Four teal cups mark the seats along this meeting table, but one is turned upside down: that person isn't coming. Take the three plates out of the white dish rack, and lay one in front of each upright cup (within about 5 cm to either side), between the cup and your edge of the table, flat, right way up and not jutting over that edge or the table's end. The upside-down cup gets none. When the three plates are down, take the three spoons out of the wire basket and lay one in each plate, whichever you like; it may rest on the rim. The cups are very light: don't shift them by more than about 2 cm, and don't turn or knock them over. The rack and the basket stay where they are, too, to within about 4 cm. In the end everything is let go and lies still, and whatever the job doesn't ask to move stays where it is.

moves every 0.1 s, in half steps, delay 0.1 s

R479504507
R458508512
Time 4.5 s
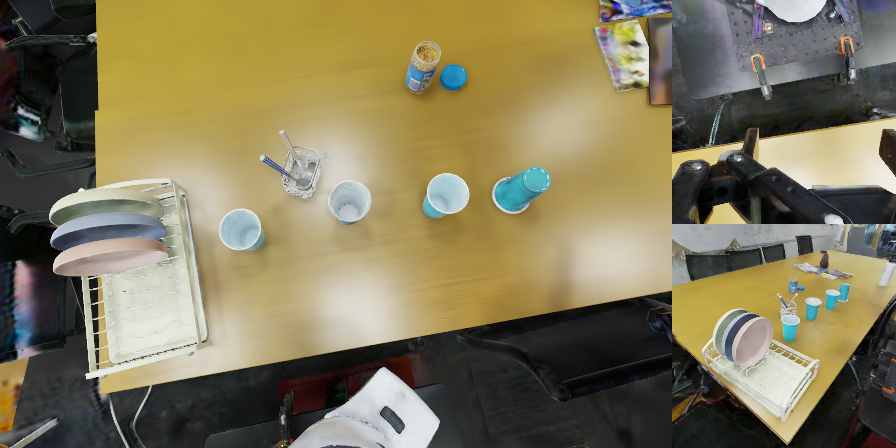C578 R499623198501596472400501500087e505556099

R431512522505500496500
R411516531508500493500
R404518533516498484500
R401520532523496480500
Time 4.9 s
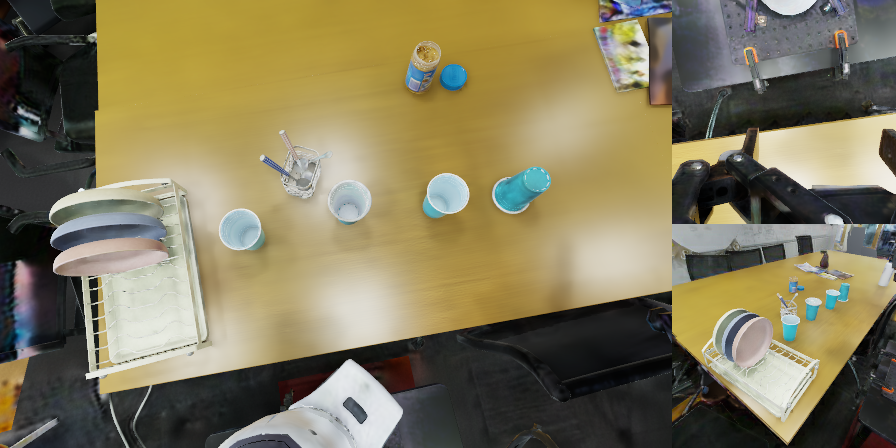C578 R490624201506597475400505498087e504555100

R405518531529492473500
R410518529533490467500
R421516527534486463493
R431514528535482460493
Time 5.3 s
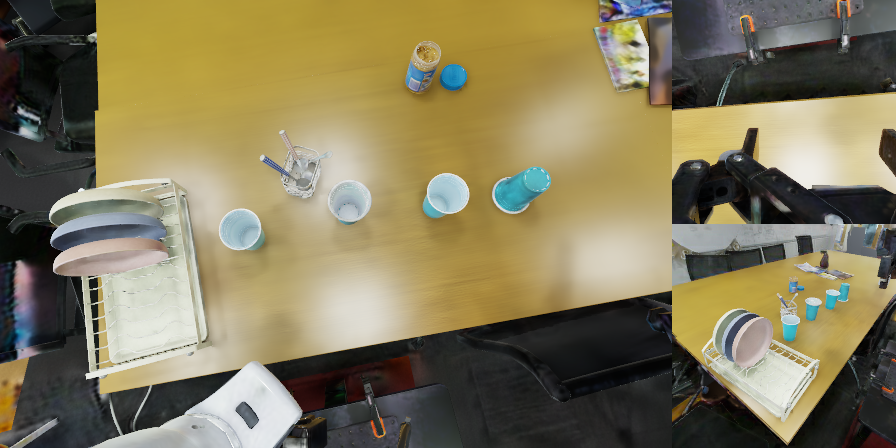C578 R475627205521597489402520494086e502555100

R436512529534480459487
R436512530532478459493
R433512534530476458487
R430512535528472459493
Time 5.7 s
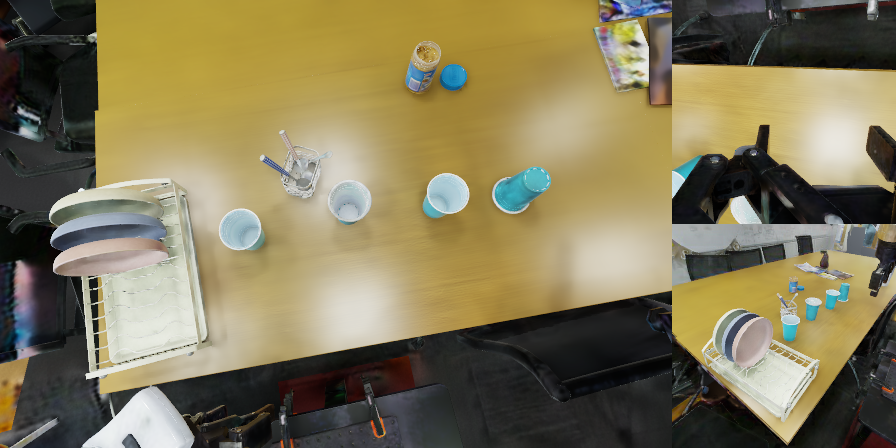C578 R466629208540591508410541487071e499555100

R426512536524470460487
R422510538523468462493
R418508539519466464487
R414506540518464466494
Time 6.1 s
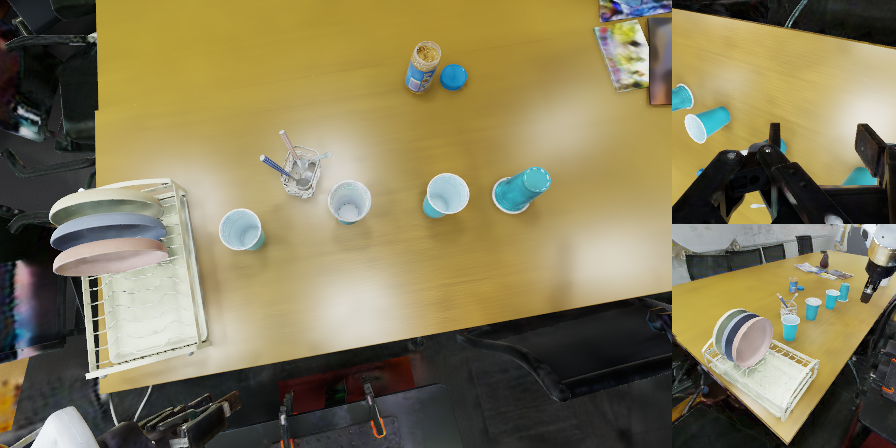C578 R456632212555579527423561479057e495553104

R411506541516462467488
R409506544515460469493
R409506544514458472486
R411508543512458475491
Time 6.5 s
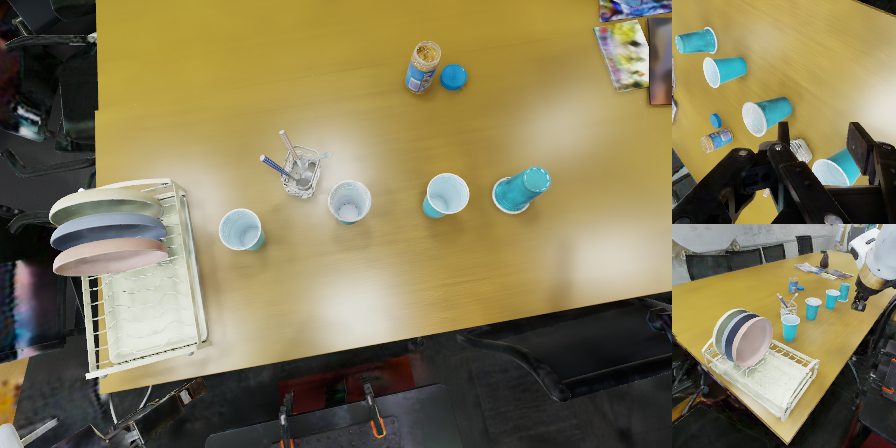C578 R445634216560566545441575469044e491551111

R411508543511456477489
R413508541509454478500
R413508541510452480495
R414508538509452482500
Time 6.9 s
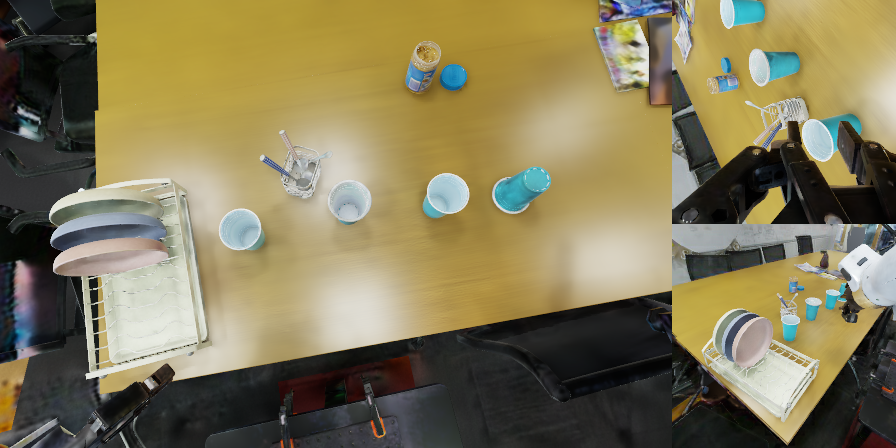C578 R433636221555556562460583462033e488550117

R416508538507450485500
R419508536507448485500
R425510534507446485500
R428510531507444485500
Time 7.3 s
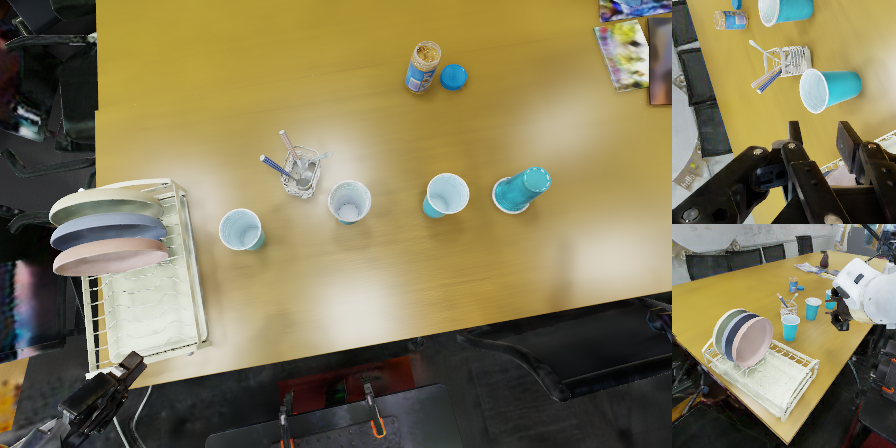C578 R421637226540549577475587457032e486549121

R431510528508444487500
R433508527509444489500
R437508526507444491500
R440506527509444495500
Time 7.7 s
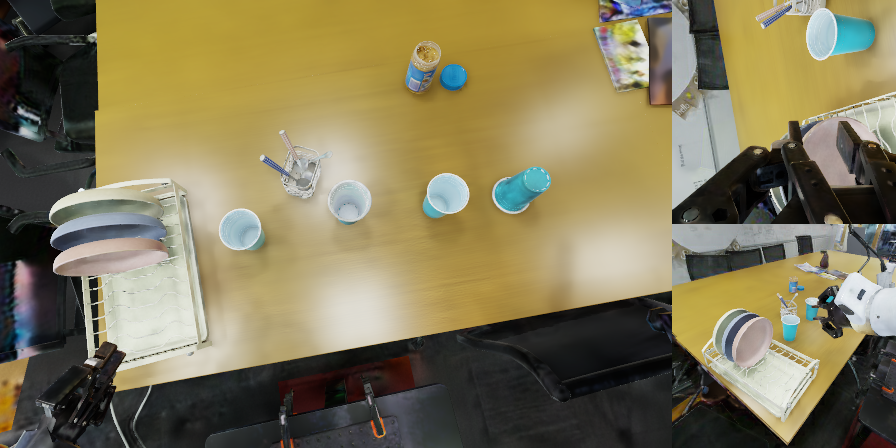C578 R409640229519545587492589456032e486549122

R440506529510446499500
R438506530511448502500
R433510534512452504500
R426516536508454506500
